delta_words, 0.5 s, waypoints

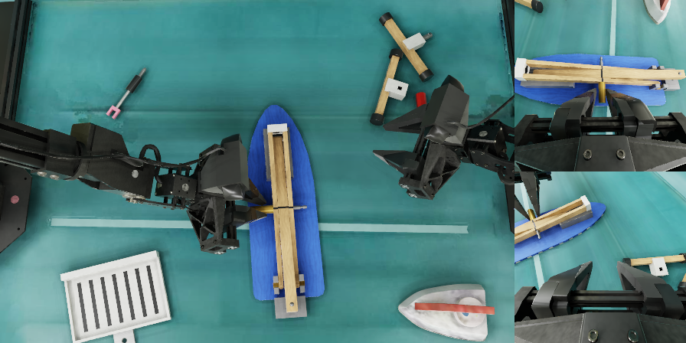R 186 742 258, -72 62 32, 40 -1 91, 35. L -7 767 157, 75 66 -4, 6 -14 -99, 12. Camera 799, -1 96 27, 100 1 0

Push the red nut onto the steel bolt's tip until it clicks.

R right 79 up 11 away 82 tipaway 1 cw 23 tipleft 3 open 1 L close 12
